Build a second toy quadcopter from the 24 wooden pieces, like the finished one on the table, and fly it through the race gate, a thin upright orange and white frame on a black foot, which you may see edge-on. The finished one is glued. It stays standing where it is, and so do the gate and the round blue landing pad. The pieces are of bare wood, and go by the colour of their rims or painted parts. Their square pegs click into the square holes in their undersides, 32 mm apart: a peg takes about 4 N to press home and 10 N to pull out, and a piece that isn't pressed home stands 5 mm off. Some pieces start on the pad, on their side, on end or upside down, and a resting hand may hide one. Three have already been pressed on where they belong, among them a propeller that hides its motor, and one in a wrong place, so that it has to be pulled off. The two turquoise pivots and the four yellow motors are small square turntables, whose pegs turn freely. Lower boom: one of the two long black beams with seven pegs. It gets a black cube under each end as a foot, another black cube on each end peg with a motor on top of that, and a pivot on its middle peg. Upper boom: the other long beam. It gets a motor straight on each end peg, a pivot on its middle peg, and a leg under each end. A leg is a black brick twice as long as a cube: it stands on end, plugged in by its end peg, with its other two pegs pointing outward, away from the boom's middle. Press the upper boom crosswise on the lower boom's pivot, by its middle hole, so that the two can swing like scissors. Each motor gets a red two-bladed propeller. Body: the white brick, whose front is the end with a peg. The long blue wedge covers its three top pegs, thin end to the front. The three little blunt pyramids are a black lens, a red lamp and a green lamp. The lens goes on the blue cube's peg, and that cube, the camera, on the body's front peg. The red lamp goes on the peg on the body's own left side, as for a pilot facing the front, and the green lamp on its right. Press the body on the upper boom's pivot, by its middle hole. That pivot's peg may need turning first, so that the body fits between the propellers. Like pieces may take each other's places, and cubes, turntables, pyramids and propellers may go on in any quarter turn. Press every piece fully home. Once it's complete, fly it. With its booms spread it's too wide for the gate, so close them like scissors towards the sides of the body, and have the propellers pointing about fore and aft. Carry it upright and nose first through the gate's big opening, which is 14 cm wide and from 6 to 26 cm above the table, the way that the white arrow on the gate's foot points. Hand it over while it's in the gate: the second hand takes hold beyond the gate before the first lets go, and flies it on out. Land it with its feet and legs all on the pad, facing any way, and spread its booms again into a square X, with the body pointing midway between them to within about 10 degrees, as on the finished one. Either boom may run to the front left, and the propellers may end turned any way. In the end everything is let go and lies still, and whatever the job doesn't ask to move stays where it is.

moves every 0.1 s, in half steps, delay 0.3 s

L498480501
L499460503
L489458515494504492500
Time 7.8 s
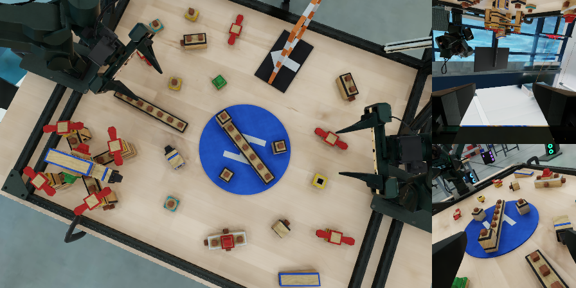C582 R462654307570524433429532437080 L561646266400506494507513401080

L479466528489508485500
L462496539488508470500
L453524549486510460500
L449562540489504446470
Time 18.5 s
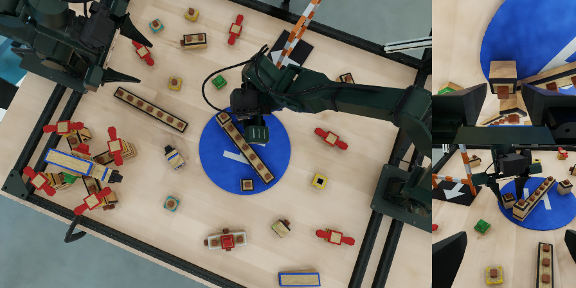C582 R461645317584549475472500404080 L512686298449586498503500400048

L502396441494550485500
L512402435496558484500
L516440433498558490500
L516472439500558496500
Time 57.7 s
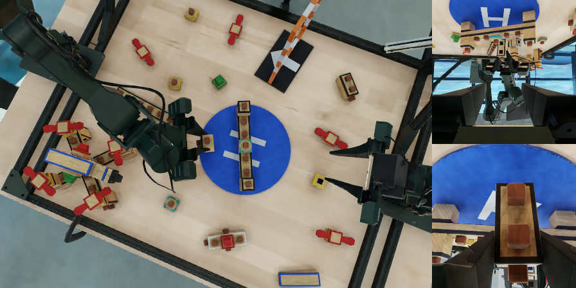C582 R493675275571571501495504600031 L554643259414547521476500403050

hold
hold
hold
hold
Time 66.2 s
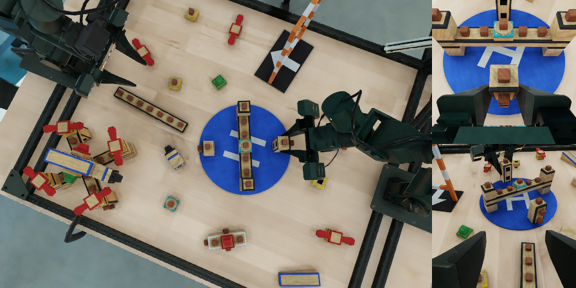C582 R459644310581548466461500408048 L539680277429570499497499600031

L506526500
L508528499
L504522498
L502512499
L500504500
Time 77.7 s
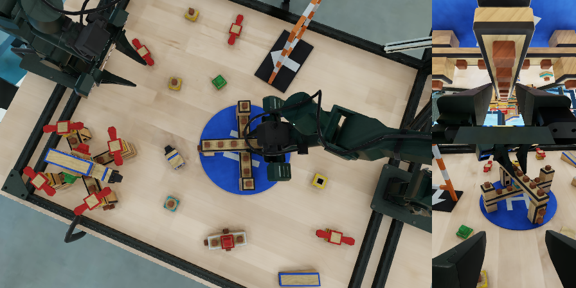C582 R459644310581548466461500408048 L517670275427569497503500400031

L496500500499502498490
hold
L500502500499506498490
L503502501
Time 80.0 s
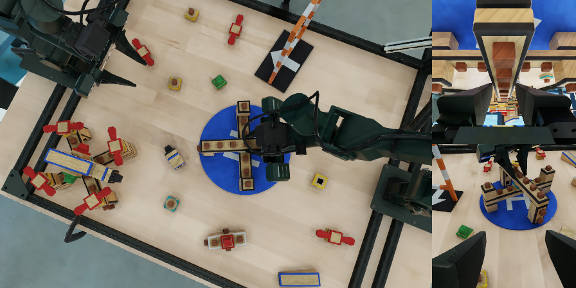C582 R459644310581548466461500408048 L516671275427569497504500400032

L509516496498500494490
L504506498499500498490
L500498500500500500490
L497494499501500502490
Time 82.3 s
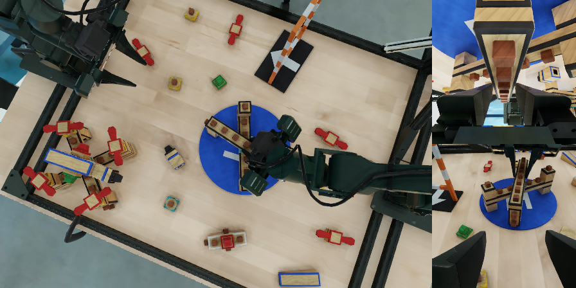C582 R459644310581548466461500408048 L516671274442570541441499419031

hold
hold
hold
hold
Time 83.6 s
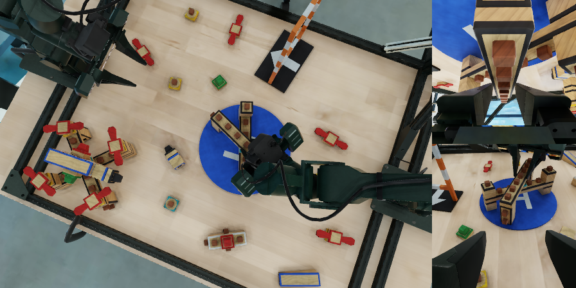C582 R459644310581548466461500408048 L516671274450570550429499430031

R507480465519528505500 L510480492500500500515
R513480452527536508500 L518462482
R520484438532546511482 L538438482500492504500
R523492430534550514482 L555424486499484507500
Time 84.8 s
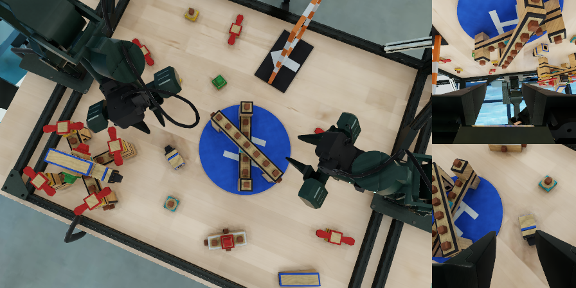C582 R469645278533580450407518467031 L540647269430561536450494414050

R509574412510556513500 L540502477513480510500
R504580414508554514500 L528504484509486507500
R496588422503550512500 L512504493503492503500
R492590428500544511500 L504502498
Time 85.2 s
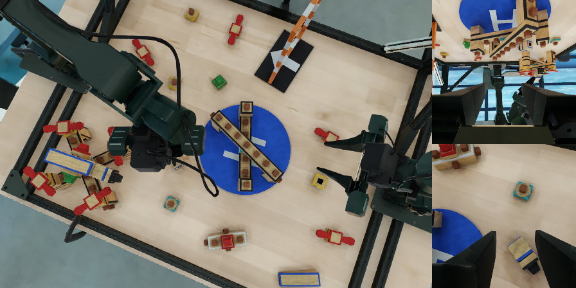C582 R472657260505587450401510507031 L552644264418551527467498406050

R489574446500528506500
R489554463502512504500
R493526483
R500508496
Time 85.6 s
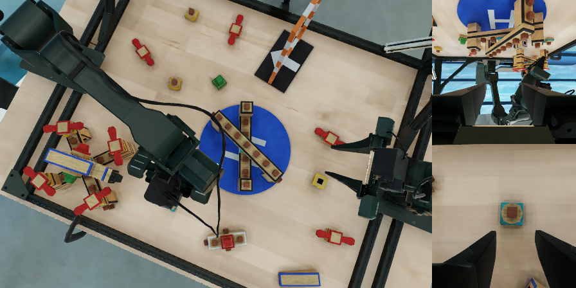C582 R471675245482587455408501539031 L555644262416548525472500404050

hold
hold
hold
hold
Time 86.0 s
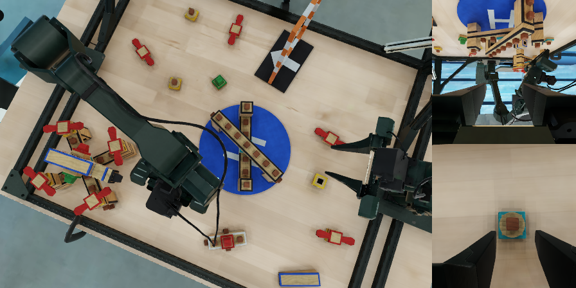C582 R470680242479587456409500542031 L555644262416548524472500404050

R496516491
R492532481
R492540480500500500491
R491536482500500500491
R494520490500500500478
R497508497500500500482
R500502500500500500490
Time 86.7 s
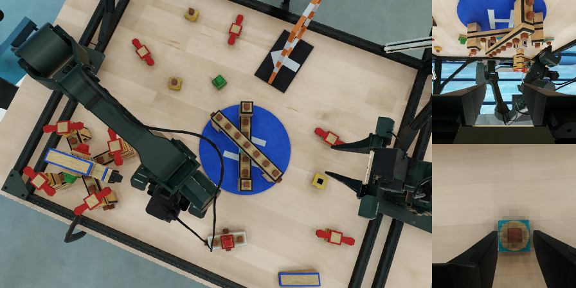C582 R468686238480587455409500542026 L555644262416548524472500404050

R501502502500500500494
R500502500500500500494
R500502500500500500494
R503482501
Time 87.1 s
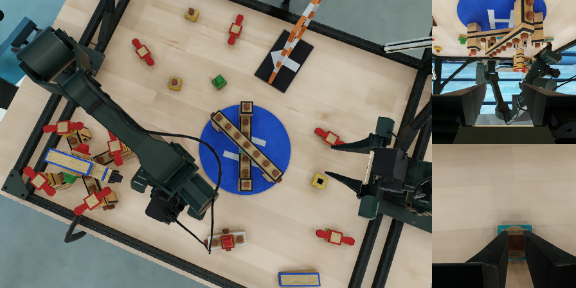C582 R468687237480587455409500542012 L555644262416548524472500404050

R505464502500498500490
R538446515502478499490
R570442528504458498490
R603442551504436498490
R617446564504426500490
R621444578502420499490
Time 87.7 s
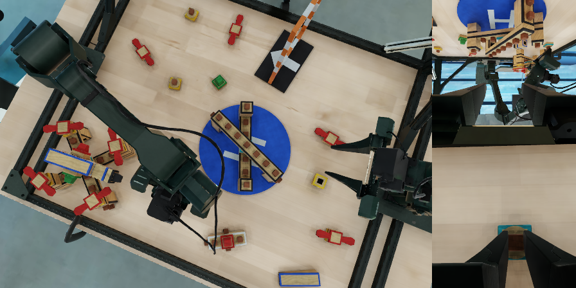C582 R470682238481587455408500538012 L555644262416548524472500404050

R619442585499420498490
R609444592497420499490
R604444596495422498490
R582458585493434499490
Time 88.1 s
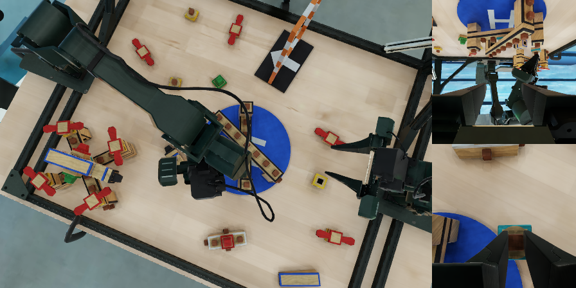C582 R495670253508589455401500483012 L555644262416548524472500404050

R564468571492446497490
R536496541497470497490
R519514520497484499490
R504516505
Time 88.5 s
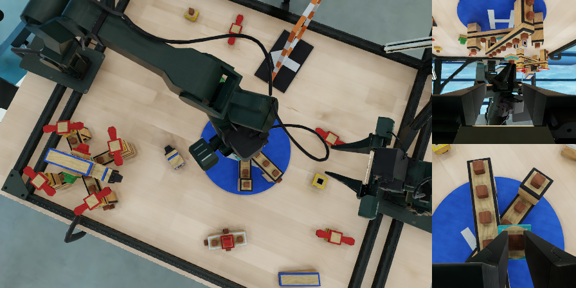C582 R514660271530588462422500438012 L555644262416548524472500404050

R501508502
hold
hold
hold
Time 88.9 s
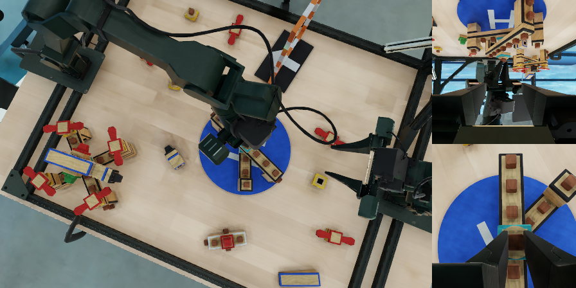C582 R518662275534587465429500430012 L555644262416548524472500404050

hold
R503502501
R504504498
R502508499
R500506500
R500506500
R500508500
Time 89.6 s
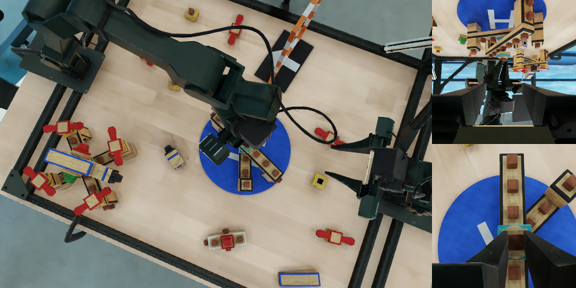C582 R518662275535587465429500430012 L555644262416548524472500404050

R500508500
R500506500
R501504502
R501502502
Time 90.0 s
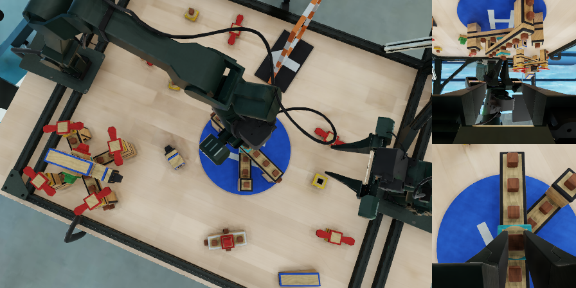C582 R518663275535587465429500430012 L555644262416548524472500404050

R497502503
R494502502
R497504499
R498504496
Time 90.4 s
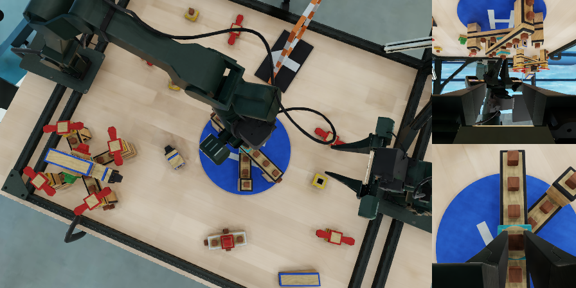C582 R518664275535587464429500430012 L555644262416548524472500404050

R503502497
R504502498
R503506501
R500508500
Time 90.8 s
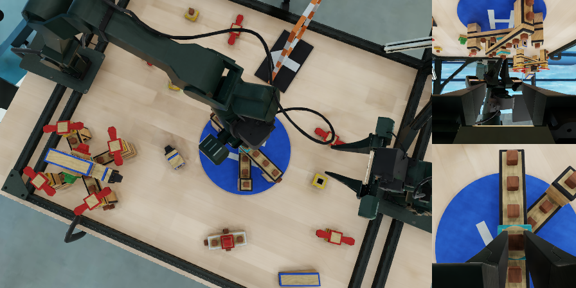C582 R518664275535587464429500430012 L555644262416548524472500404050

R498512501
R498512501501502502490
R498512501
R498514501
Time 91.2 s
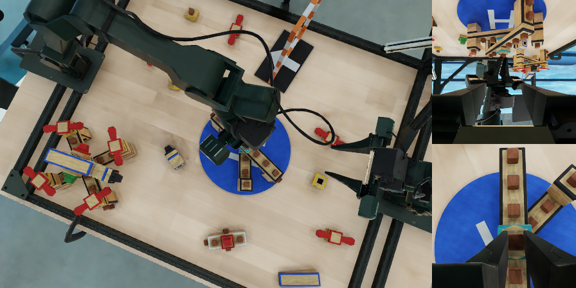C582 R518665275535587465429500430012 L555644262416548524472500404050

R496516502502500504490
R496516502
R498510501
R496510502
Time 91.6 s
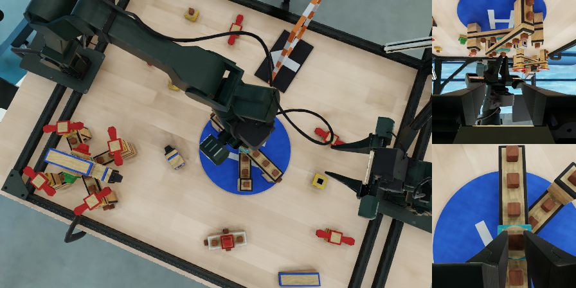C582 R518666275534587464428500430012 L555644262416548524472500404050

R496510502
R496512502
R501500502501500502490
R501492497499500498490
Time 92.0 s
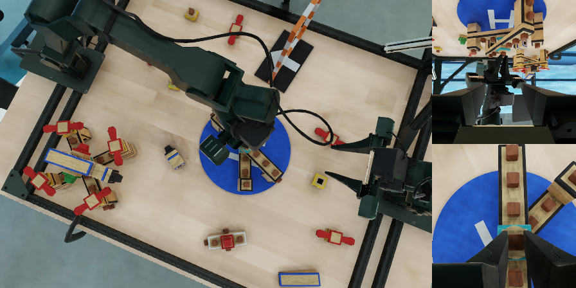C582 R518666275534587464428500430012 L555644262416548524472500404050

R501496497499512498490
R499500498502524499490
R500498500502540499490
R498500501502550499490
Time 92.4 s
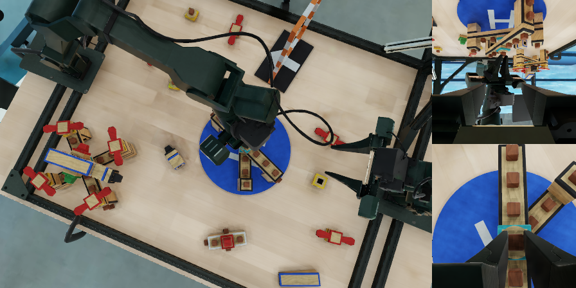C582 R518666275534587464428500431012 L555644262416548524472500404050

R497500499500546500490
R499498498500536500490
R502500499500518500490
R500500500500506500490
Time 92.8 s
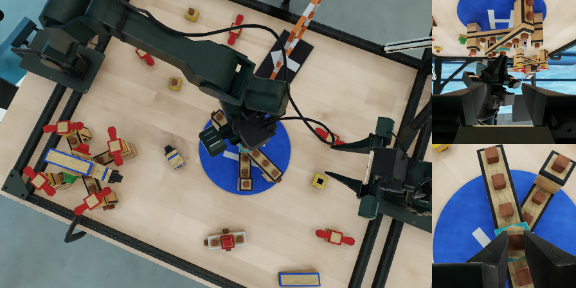C582 R518666274523587456412500453012 L555644262416548524472500404050

hold
hold
hold
hold
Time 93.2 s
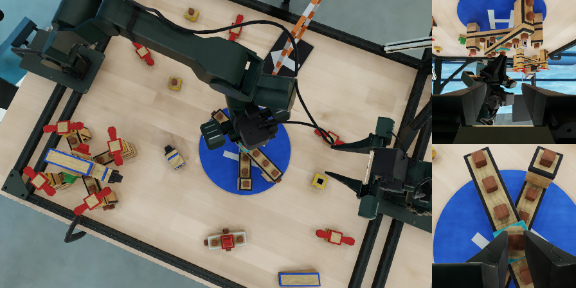C582 R518666274518587454407500464012 L555644262416548524472500404050

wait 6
R499500498500500500519
R499500498500500500519
R497486510500500500515
R495470519
R483472544503504501500
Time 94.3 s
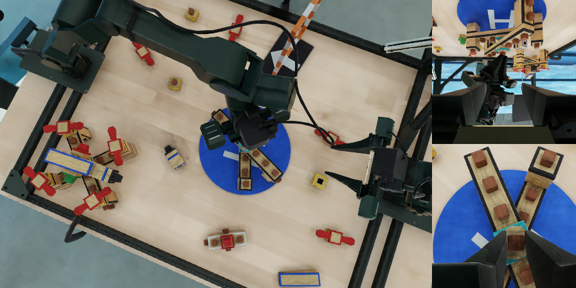C582 R518666274518587454407500464021 L555644262416548524472500404050

R473482561504508500500
R457508589506514504520
R444524605507518506520
R427538608503520507512
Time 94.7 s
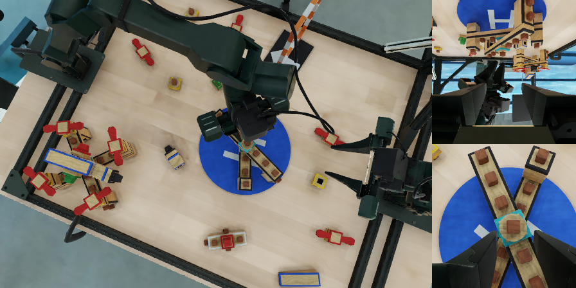C582 R515662280517587454406500465029 L555644262416548524472500404050

R419540602501520508500
R408538592499520507500
R401538586496520506500
R396540579489524505500
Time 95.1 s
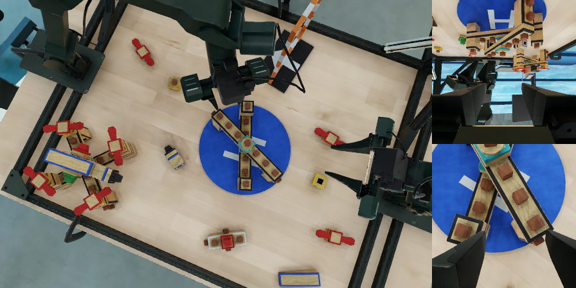C582 R506665298510589455403498474048 L555644262416548524472500404050

R397540577484528502500
R416536565476530499500
R435532557471530497500
R458526539469522493500
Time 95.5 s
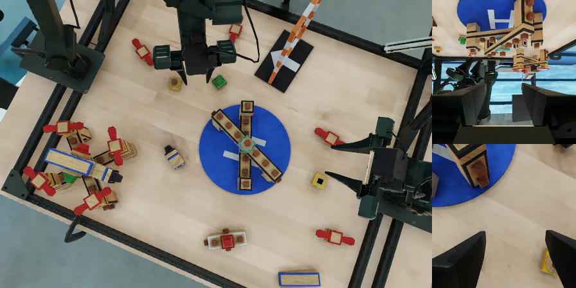C582 R487672315499587451401493489048 L555644262416548524472500404050

R467526524470518491500
R481530501482508494500
R490534487492504497500
R495522487
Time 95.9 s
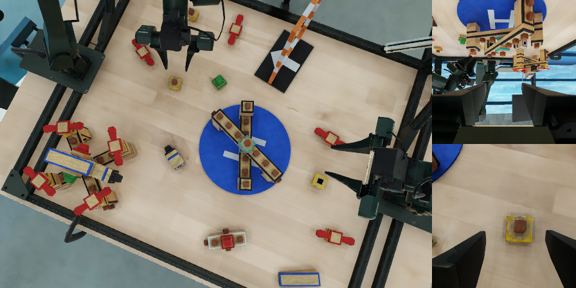C582 R473678326491577436401497510048 L555644262416548524472500404050

R498508496
hold
hold
hold
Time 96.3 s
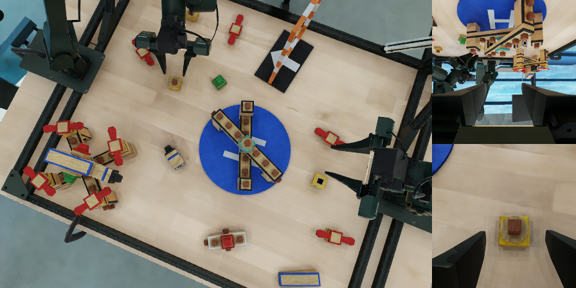C582 R470684325491571431401500514048 L555644262416548524472500404050

hold
R498516490500502500500
R498534479500506500500
R496538474499506503493
R499534477500506500493
R497520488500504500474
R501508497500502500478
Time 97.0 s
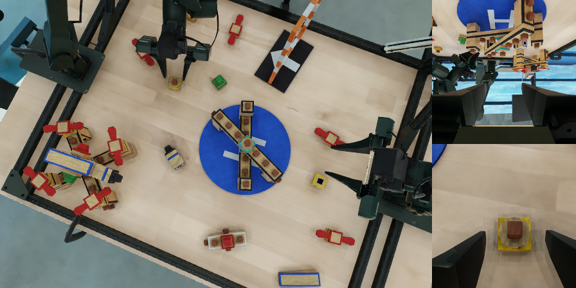C582 R470687323489571431401501516048 L555644262416548524472500404050

R500500500501500502486
R500500500500500500491
R500500500500500500491
R500500500500500500491
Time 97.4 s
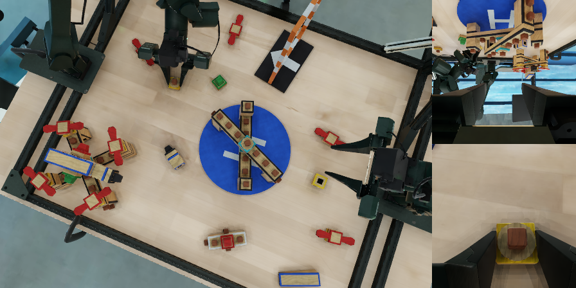C582 R469691320487571431402500518030 L555644262416548524472500404050

R503480501
R504460500502498499490
R532436493514490503490
R553420487526480505490
R572402475531468502490
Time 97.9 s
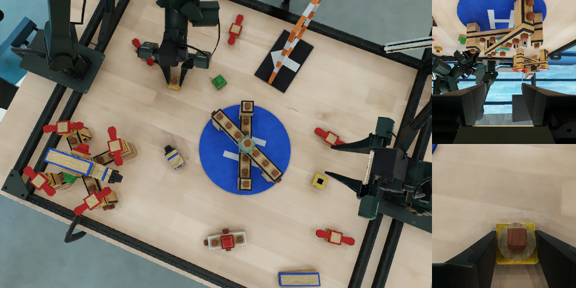C582 R469690320487571431402500519030 L555644262416548524472500404050

R579392466532460500490
R588398451524454495490
R592408439518450491490
R602440426508454488490
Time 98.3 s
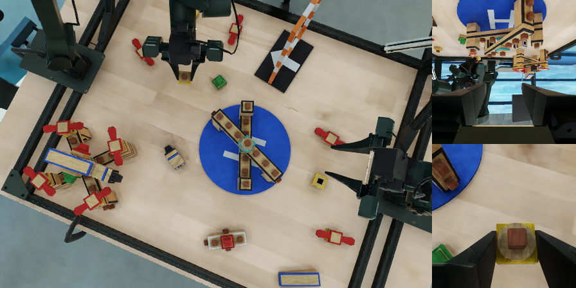C582 R481673317496582443400496503030 L555644262416548524472500404050

R609464419502458488490
R612490409495464489490
R605504403491468489490
R599512393487468488490
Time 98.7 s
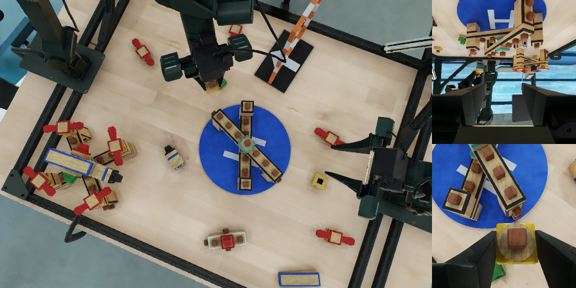C582 R497658307514588454403502474030 L555644262416548524472500404050

R591508389483468490490
R579506381477470490490
R571506378475472491490
R552512390476478495490
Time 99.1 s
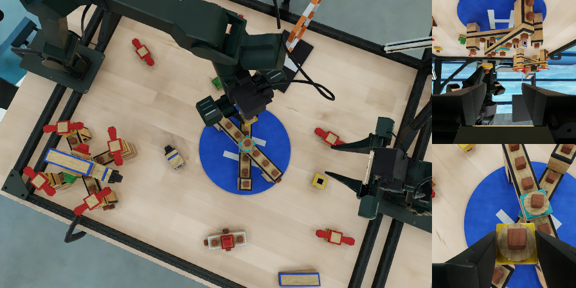C582 R520659285533583455414507450030 L555644262416548524472500404050

R538514409479482496490
R521522446486490497490
R509528475493494499490
R502518495
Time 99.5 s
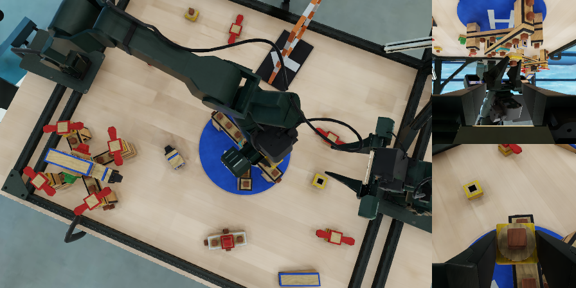C582 R532661264544575451424503435030 L555644262416548524472500404050

R499508498
hold
hold
hold
